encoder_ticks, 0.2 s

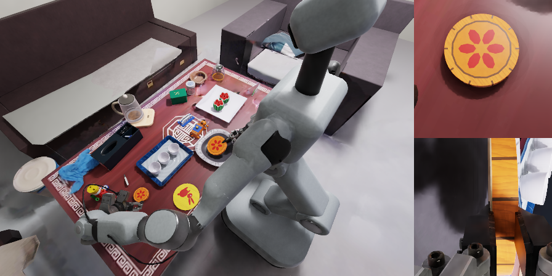R joints -81 43 -8 107 -76 14 4, 268 -4 72, 46 79 -41, 20 35 91, 15. L joints 32 -20 19 -45 -29 -16 70, 401 583 90, 25 -44 -86, -87 -50 0, 98. Camera -49 535 1035, 36 -43 -83, -76 -65 0
1121,2536,1952,3269,1187,2205,2096,15,2417,1825,2261,1539,1712,1869,2850,98

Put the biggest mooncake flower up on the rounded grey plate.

1124,2540,1950,3259,1184,2207,2102,0,2417,1825,2261,1539,1712,1869,2850,99
